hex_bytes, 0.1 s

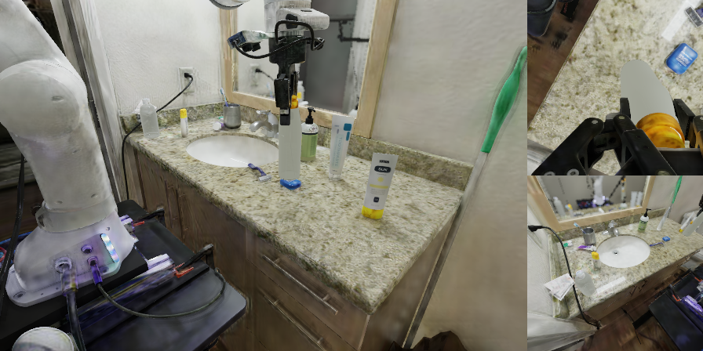R 55 152 609, 5 100 1, 26 -2 96, 45. Camera 379, 1 44 90, 100 -2 0

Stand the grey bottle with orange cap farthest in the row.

6BC8727FB800800800F02
